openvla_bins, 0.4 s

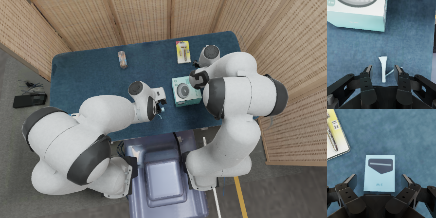R 260 -261 1098, 12 0 99, 94 32 -12, 85. L -30 -18 1025, 27 22 94, 25 92 -29, 43. Camera 1074, -1 -30 -95

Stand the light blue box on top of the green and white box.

128 129 130 128 127 128 254 128 128 128 128 128 128 128
